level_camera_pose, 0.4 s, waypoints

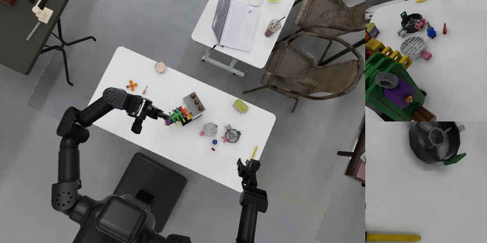R 381 1304 -125, 9 83 56, 97 5 -23, 41. L -90 1093 138, 63 77 -11, -66 60 45, 66. Camera 1383, 0 100 10, 100 0 0
R595826219509583556597505477041 L477773284563577489434560545066

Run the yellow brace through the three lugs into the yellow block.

R611831211521587544591498459040 L478773285563577489434560545066
